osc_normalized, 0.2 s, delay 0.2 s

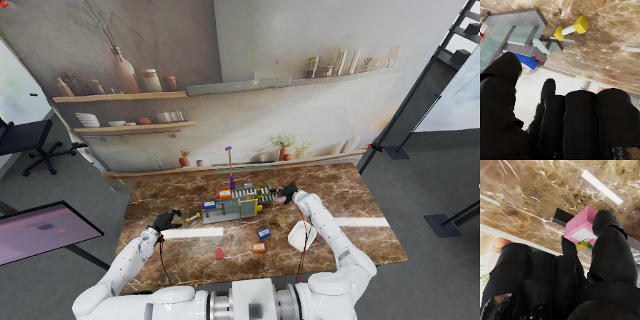R 560 -261 126, 0 43 -90, -100 7 3, 37, tips 3 -115 211, 12 -169 195, -24 -127 100, -12 -129 91, 9 -120 82. L 460 349 144, 16 -80 -58, 98 19 0, 41, tips -32 117 205, -18 164 198, -28 125 101, -16 122 93, 2 118 86. Camera -85 28 1237, 66 -3 -75, -7 -100 -2

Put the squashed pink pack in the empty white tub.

[-0.307, -0.138, -0.003, -0.078, 0.017, -0.191, 1.00, 0.000, 0.000, 0.000, 0.000, 0.000, 0.000, 0.000, 0.000, 0.000, 0.000, 0.000, 0.000, 0.000, 0.000, 0.000, 0.000, 0.000, 0.000, 0.000, 0.000, 0.000, 0.12, 0.000, 0.000, 0.000, 0.000, 0.000, 0.000, 0.000, 0.000, 0.000, 0.000, 0.000, 0.000, 0.000, 0.000, 0.000]
